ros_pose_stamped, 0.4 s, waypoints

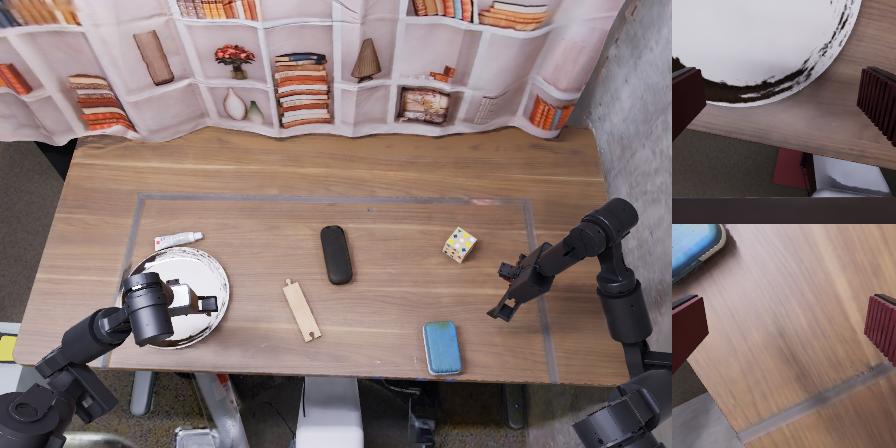R 417 -383 139, 9 14 -99, 88 -47 1, 86. L 368 303 126, 19 3 -98, 19 -98 0, 86. Camera -41 -15 1340, 47 0 -88, 1 -100 1
right_pose: {position: {x: 0.4173, y: -0.3834, z: 0.1387}, orientation: {x: -0.855, y: -0.512, z: -0.073, w: 0.037}}
right_gripper: {position: 0.0856}
left_pose: {position: {x: 0.3682, y: 0.3029, z: 0.1263}, orientation: {x: -0.991, y: -0.097, z: -0.095, w: 0.008}}
left_gripper: {position: 0.0856}

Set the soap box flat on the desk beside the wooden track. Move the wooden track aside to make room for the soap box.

right_pose: {position: {x: 0.3997, y: -0.3468, z: 0.1195}, orientation: {x: -0.627, y: -0.767, z: -0.089, w: 0.107}}
left_pose: {position: {x: 0.3638, y: 0.1891, z: 0.0989}, orientation: {x: -0.976, y: -0.142, z: -0.164, w: 0.024}}
